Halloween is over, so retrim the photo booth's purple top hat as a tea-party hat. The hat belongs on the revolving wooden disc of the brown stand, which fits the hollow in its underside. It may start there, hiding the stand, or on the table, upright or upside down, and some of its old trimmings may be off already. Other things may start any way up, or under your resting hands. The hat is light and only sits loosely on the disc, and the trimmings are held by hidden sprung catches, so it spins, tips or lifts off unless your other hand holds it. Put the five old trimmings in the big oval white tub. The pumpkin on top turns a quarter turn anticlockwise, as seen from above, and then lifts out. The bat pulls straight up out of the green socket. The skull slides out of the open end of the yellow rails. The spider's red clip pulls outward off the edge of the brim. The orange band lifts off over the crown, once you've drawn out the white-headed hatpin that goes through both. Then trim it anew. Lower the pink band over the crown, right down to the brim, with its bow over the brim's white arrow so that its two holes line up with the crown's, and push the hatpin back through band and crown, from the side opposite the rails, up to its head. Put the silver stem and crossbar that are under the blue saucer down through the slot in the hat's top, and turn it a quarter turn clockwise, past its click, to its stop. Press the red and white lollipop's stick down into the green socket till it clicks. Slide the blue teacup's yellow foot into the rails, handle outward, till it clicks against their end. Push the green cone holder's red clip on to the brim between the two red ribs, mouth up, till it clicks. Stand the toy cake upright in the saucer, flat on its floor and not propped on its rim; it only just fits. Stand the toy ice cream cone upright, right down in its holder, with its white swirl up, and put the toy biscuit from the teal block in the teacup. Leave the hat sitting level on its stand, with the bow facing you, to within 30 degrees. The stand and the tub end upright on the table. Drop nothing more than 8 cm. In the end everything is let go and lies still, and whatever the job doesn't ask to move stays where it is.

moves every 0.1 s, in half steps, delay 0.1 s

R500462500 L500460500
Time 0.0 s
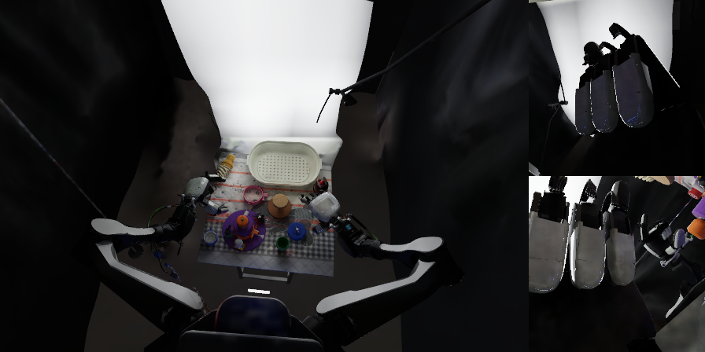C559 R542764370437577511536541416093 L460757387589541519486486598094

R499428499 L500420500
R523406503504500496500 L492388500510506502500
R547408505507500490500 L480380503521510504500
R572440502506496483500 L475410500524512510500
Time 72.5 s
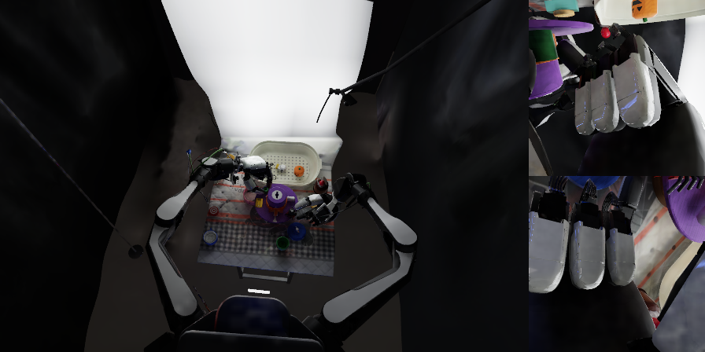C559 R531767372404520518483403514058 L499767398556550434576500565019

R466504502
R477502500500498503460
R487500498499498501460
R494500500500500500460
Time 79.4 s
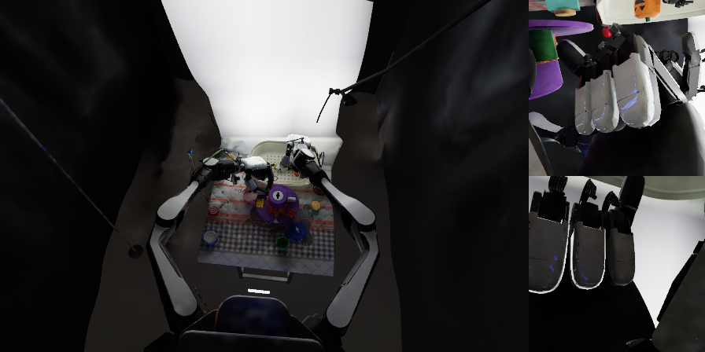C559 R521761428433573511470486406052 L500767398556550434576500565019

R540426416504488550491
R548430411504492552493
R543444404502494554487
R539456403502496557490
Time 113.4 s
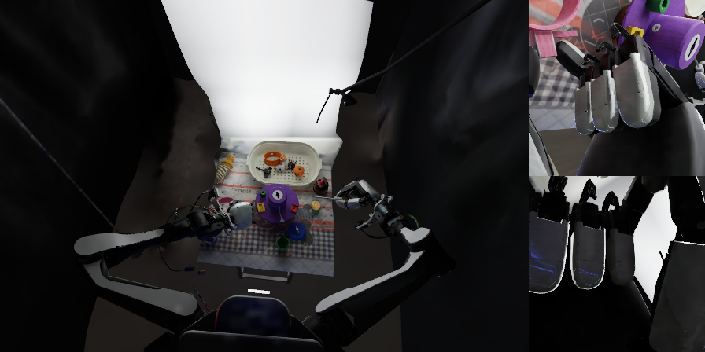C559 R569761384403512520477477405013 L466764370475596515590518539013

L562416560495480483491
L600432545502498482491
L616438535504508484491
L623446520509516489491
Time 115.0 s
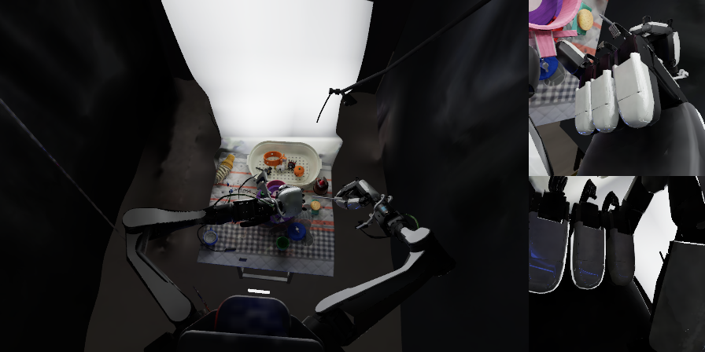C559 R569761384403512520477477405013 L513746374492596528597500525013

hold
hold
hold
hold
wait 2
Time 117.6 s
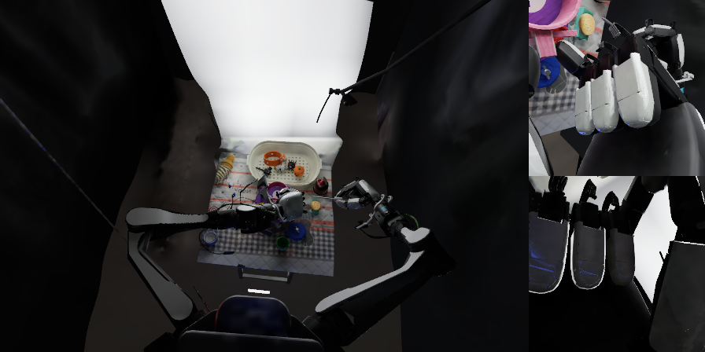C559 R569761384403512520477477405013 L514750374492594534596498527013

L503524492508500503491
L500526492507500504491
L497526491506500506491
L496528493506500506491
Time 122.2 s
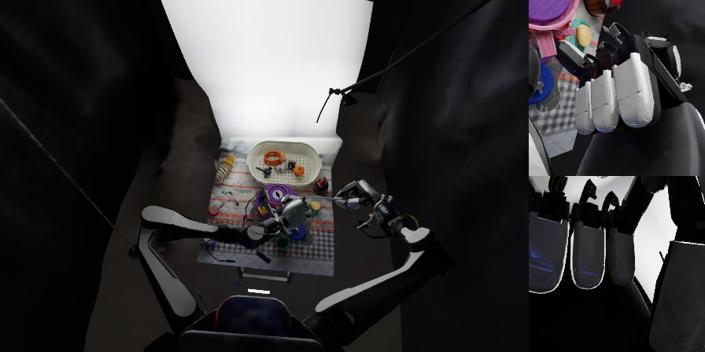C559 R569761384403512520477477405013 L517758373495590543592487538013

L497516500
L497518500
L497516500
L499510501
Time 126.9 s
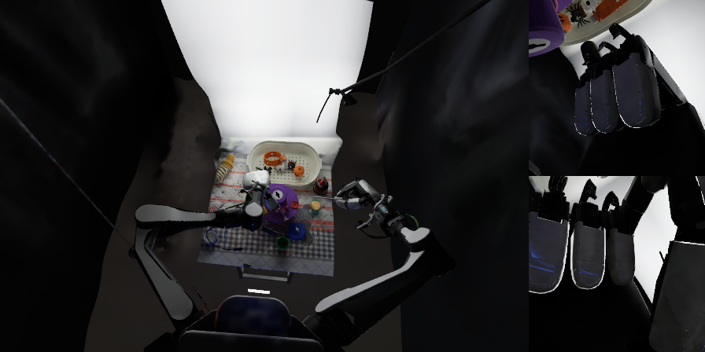C559 R569761384403512520477477405013 L504751384561577516474501597087

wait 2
L510510504
L517520509501500499500
L517518506
L516518502
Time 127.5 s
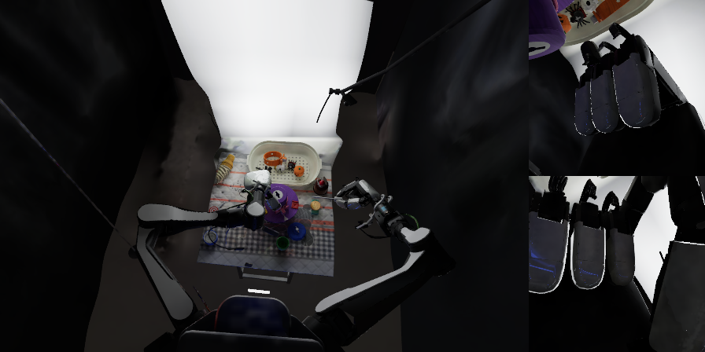C559 R569761384403512520477477405013 L505753385562577517473500596087

L514516503
L514516503
L511512500
L510510502
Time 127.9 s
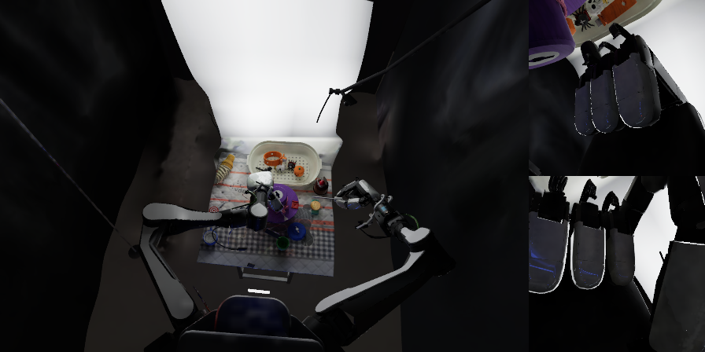C559 R569761384403512520477477405013 L507756386562577517474500596087

L510510502
L511512503
L510512502
L508508500500502500460
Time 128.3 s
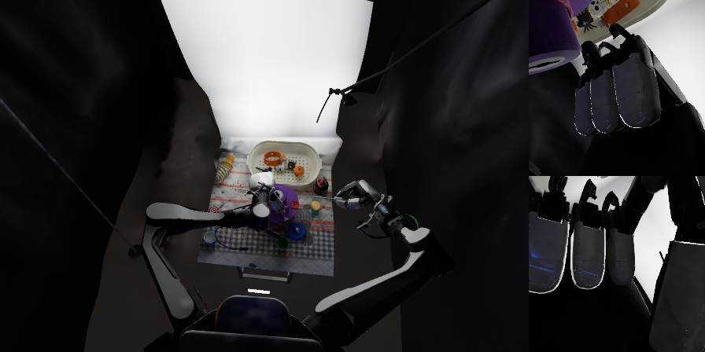C559 R569761384403512520477477405013 L509758386562577517474500596087

L504504499500502500460
L503500500500500500460
L500500500500500500460
L500500500500500500460
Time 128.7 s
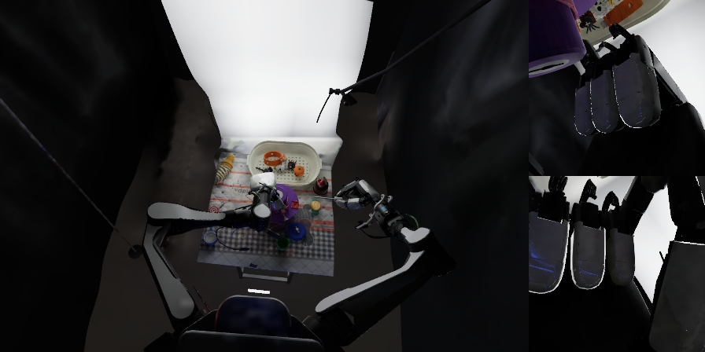C559 R569761384403512520477477405013 L510758386562577516474501597070

L500500500500500500460
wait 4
R470498498500494508492 L500500500500516500490
R441494494501488518492 L500500503500530500490
R429502502504486524492 L497500503500536497490
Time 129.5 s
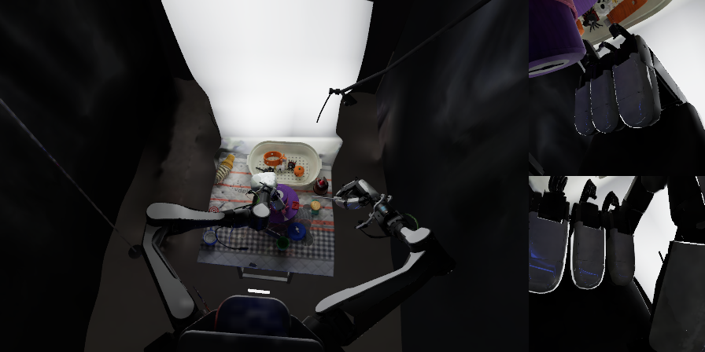C559 R568760384402510519479477405013 L510758386563577512481500598070

R429520508503484525492 L493500504501536499490
R439540506498486518492 L493502504500536500490
R452548502497490508492 L493500504500536500490
R455532502499496504492 L496500504499536499490
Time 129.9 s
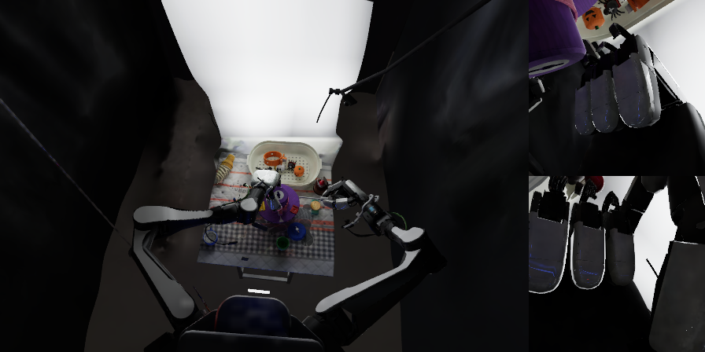C559 R557763384401496511490476403013 L511758386564577498503500600070

R453514504 L494500506499536499490
R469502503 L494500506499522499490
R484498498 L494500503499506499490
L496500501
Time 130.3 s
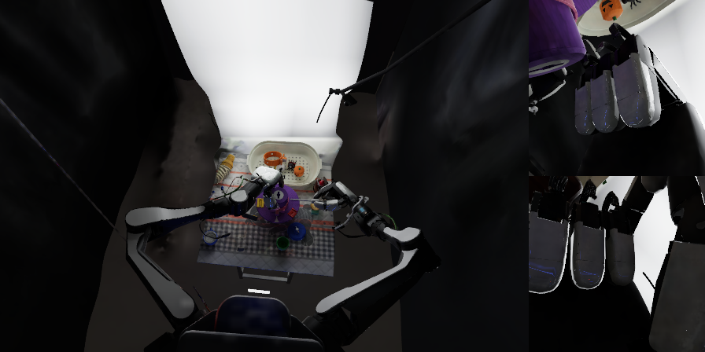C559 R549767385401494508493475403013 L511758387562577483526500597070

hold
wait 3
R500498500499500496492
R500494500499500493492
R500490500499500493492
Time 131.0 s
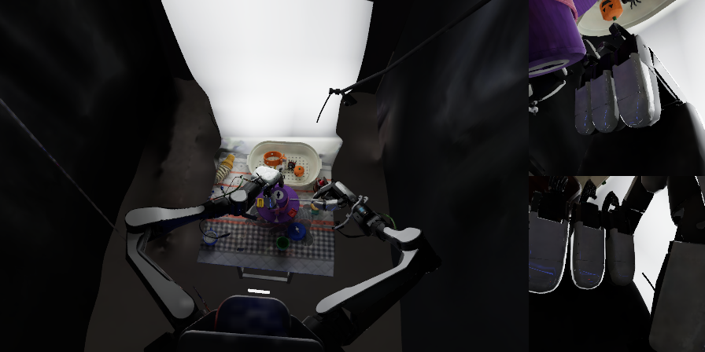C559 R548767385400496509493474404013 L510758387562577483526500597070

R500488500500500492492
R500492500500500494492
R500496500
hold
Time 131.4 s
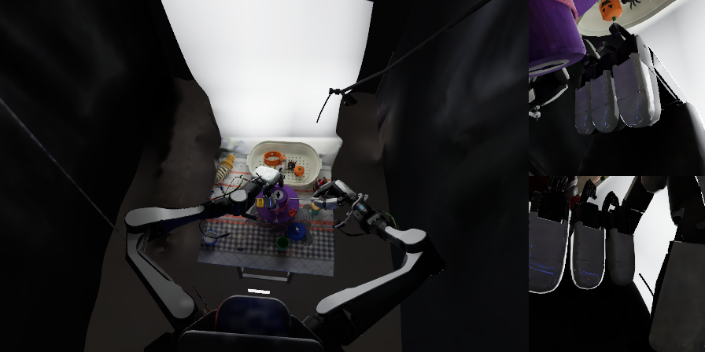C559 R548765385400500509491475404013 L510758387562577483526500597070

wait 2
R496502499
R494504497500502500492
R492502497
R490500498
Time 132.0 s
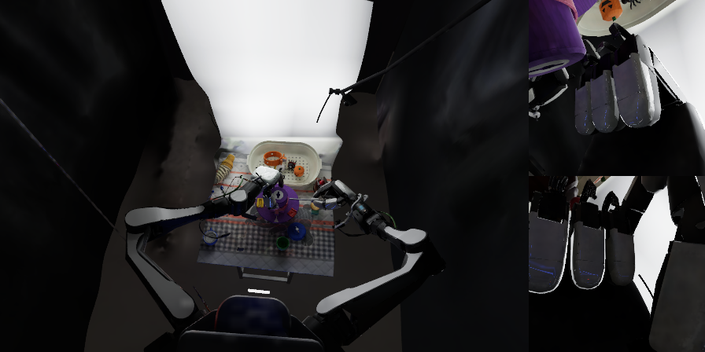C559 R548765385400500509491475404013 L510758387562577483526500597070

R490500498
R490500501
R489500500
R489500500
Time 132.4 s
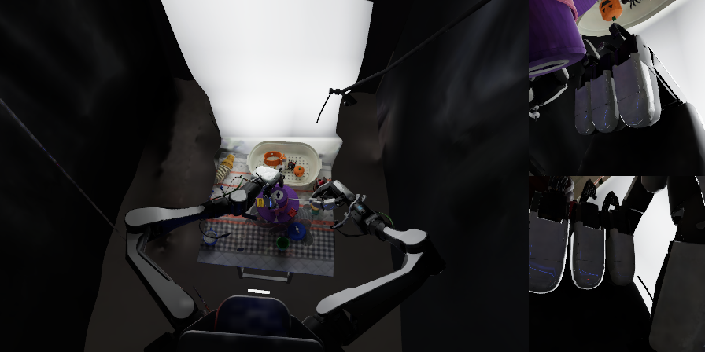C559 R546765385400500510491475404013 L510758387562577483526500597070

R489500500
R487500501
R487500501
R487500501
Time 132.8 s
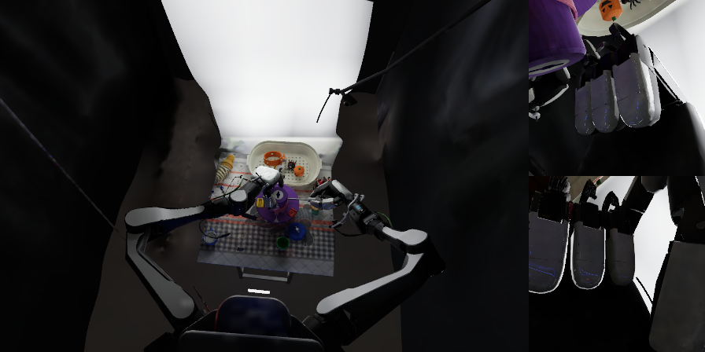C559 R545765385400501510490475404013 L510758387562577483525500597070

R492500500
R496500499
hold
hold
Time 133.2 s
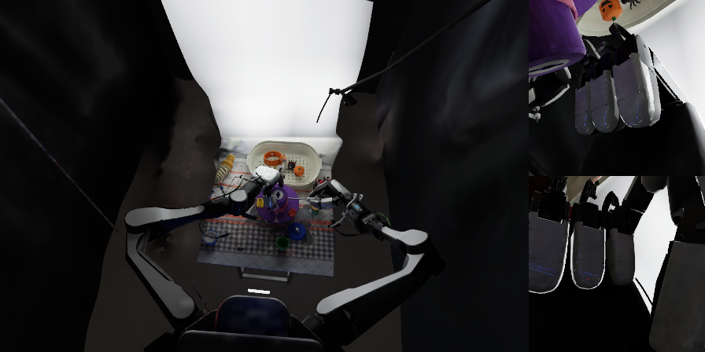C559 R544765385401501510490475404013 L510758387562577483525500597070

hold
R483502500
R467502501
R455500502
R453500501
R455500500
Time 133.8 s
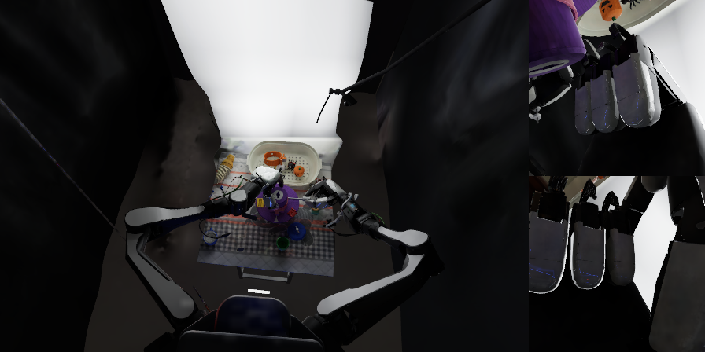C559 R539765386401502510490476403013 L510758387562577483525500597070

R456498501
R462500501
R465500498
R469500500
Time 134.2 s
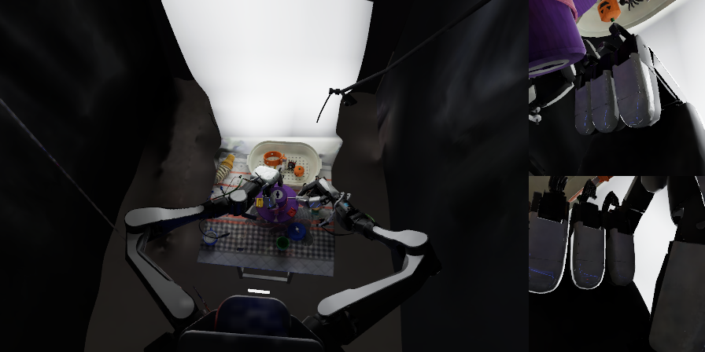C559 R533765387401502511489476404013 L510758387562577484525501597070

R470500498
R472500500
R473500498
R479500498
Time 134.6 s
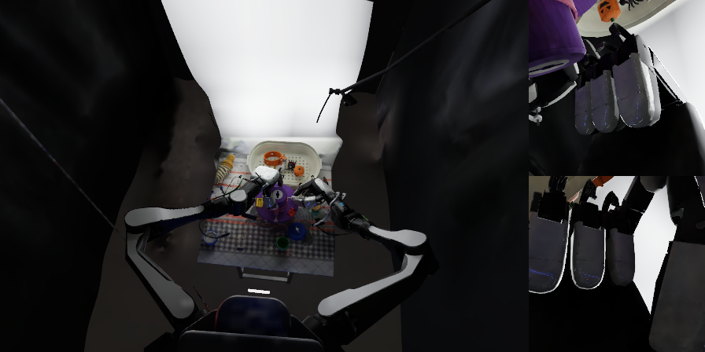C559 R529765387401501511489476404012 L510758387562577484525501597070

R480500497 L503500500
R479500498
R479500498
R484500498
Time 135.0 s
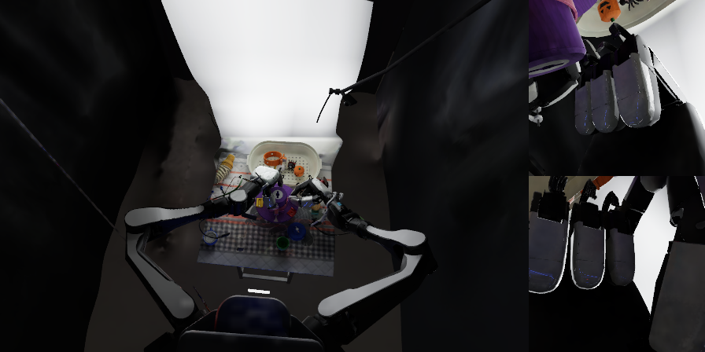C559 R526765387401501511489476404012 L510758387562577484525501597070

R492500497
R500500497
R504500496 L500500500
R503500497
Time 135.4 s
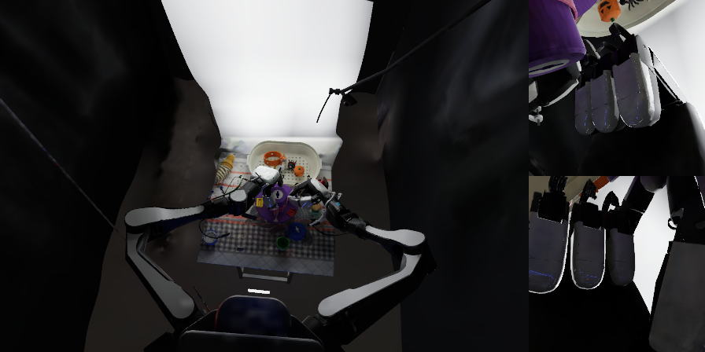C559 R526765387401501511489475404012 L510758387562577484525501597070

hold
hold
hold
R501500501499500499527
R501500501499500499527
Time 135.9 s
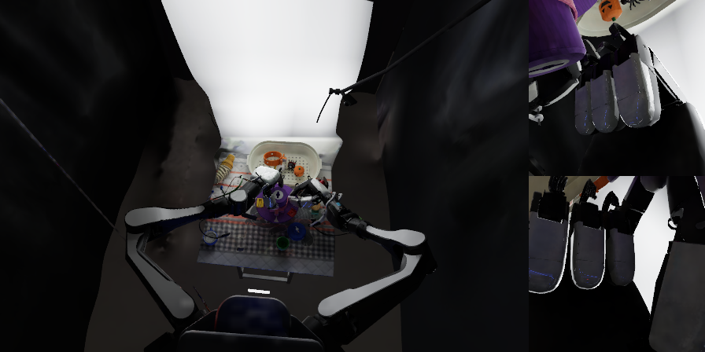C559 R526765387401500511490475404013 L510758387562577483525501597070

R520480506500500500519
R540460509500500500513
R554454503504498496509
R559456498507496490507
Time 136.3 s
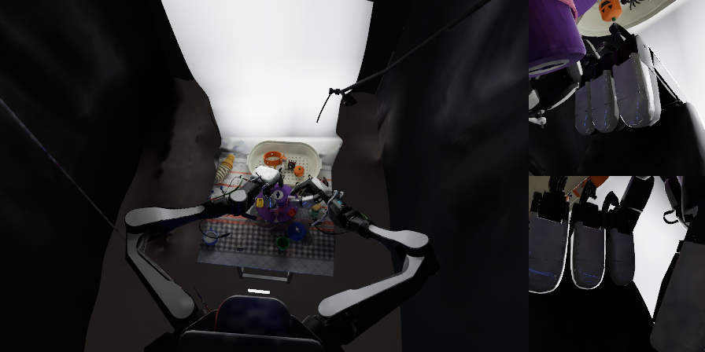C559 R528762386400499508492473404026 L510758387562577483525501597070

R534482458512482480517
R509502424514470475516
R491510397513464476521
R481510387512462477516
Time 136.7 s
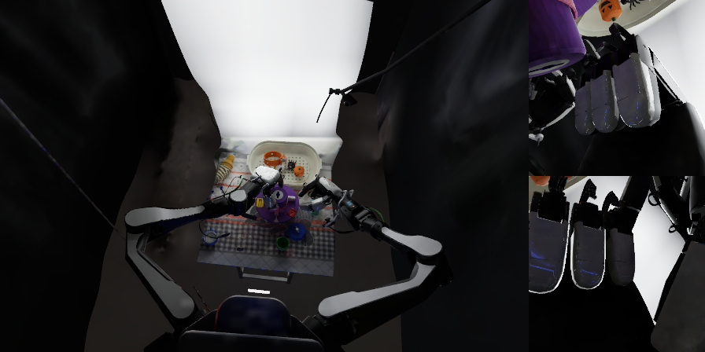C559 R534758378401512495503482402037 L510758387562577483525501597070

R481508384514460478521
R483504385516460476517
R483508397517462478519
R480510405519462479515
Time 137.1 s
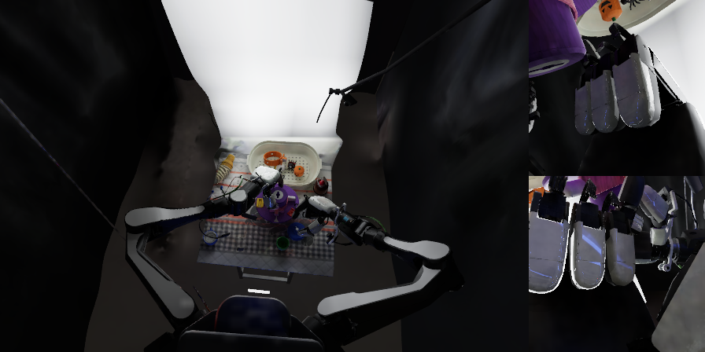C559 R529761356409530470528489405053 L510758387562577483525501597070

R479528453519472482511
R477544494519482485507
R480548517516490490506
R479544515511492494505
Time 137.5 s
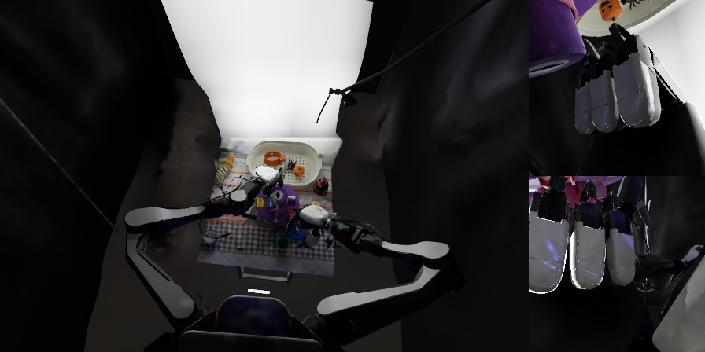C559 R527766348420546461543497410061 L510758387562577483525501597070

R486526508506496497505
R493512504
hold
R501502504
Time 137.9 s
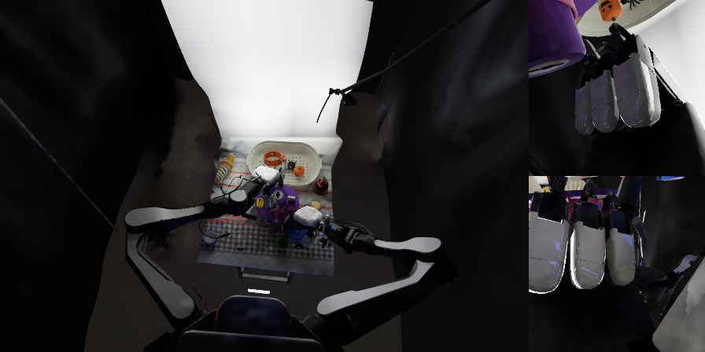C559 R523772349423550459547500412062 L510758387562577483525501597070

R504500504
R503500503
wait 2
R490508496500504500500
R479518490500508500500
R472520483497508503500
R465516476496502504500
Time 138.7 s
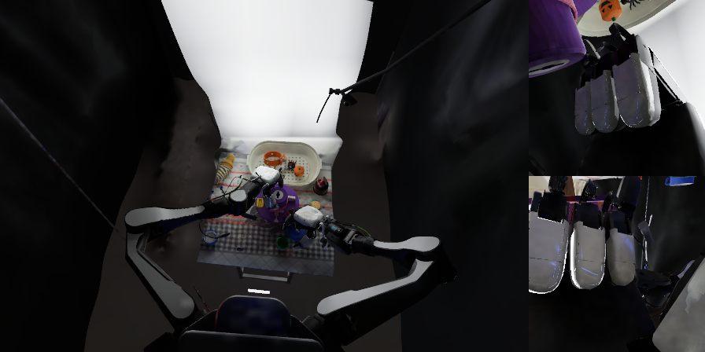C559 R523774350423552464542501409062 L510758387562577483525501597070

R468514481
R473512484
R480508488
R489504491499500501460
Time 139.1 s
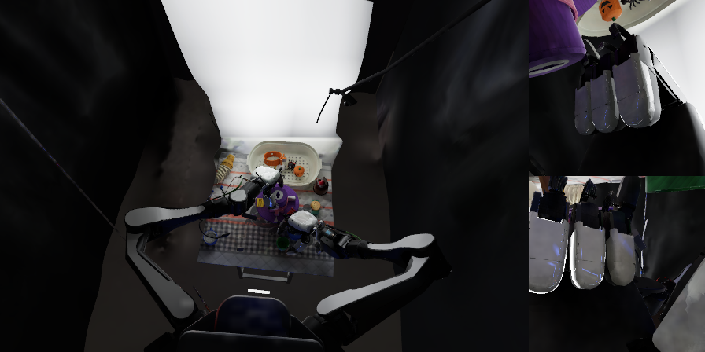C559 R518776347422551464542501409062 L510758387562577483525501597070

R496500496500500500460
R497500497499500501460
R497500497499500501460
R500500500500500500460
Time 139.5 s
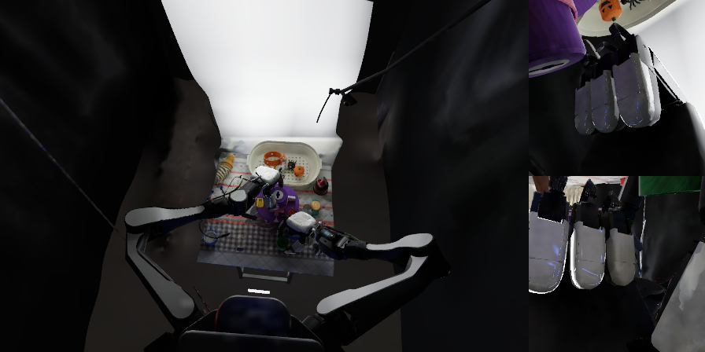C559 R517777347422551464542501409046 L510758387562577483525501597070

R500500500500500500460
R500484500
R500468500
R499474499
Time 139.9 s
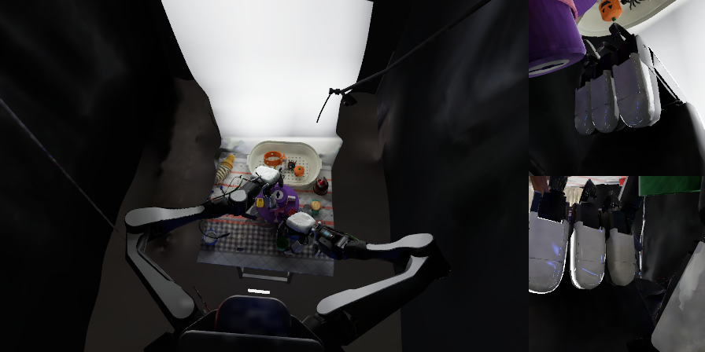C559 R517776346422550463542499409046 L510758387562577483525501597070

R501486501
hold
hold
hold
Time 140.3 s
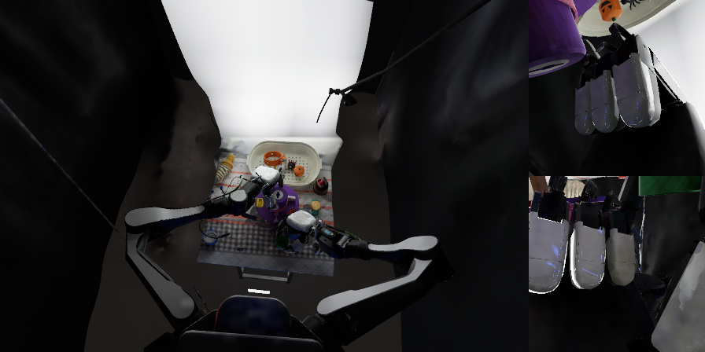C559 R517773346422550464542500409046 L510758387562577483525501597070

hold
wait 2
R515480519500506503490
R532462536500514506490
R562456552503520503490
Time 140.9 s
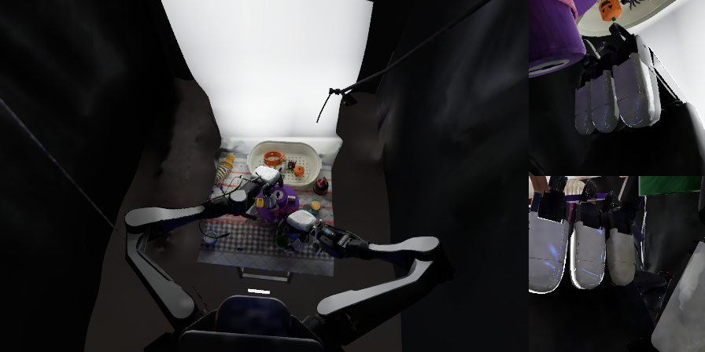C559 R517771347420548464540499408046 L510758387562577483525501597070

R580460553501524499490
R596470555501526493490
R598474552500526492490
R569482550501520493490
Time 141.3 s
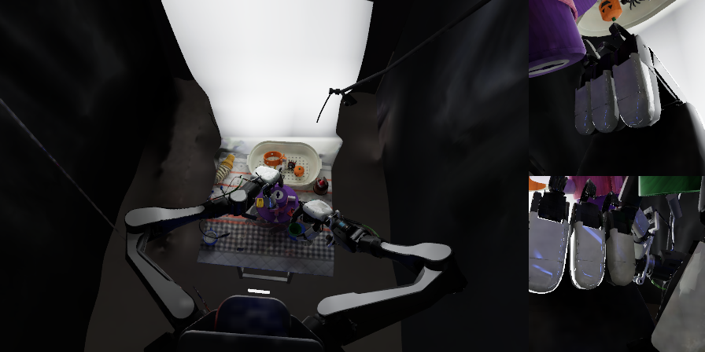C559 R530763356415547477526499403046 L510758387562577483525501597070

R539490548504514493490
R501498541503508497490
R476504532
R476506515
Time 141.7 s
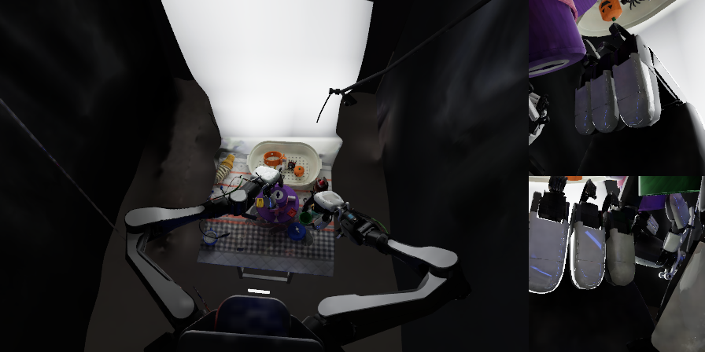C559 R537761365415551486517501402046 L510758387562577483525501597070

R489504506
R499504501
R503502503
R503500503
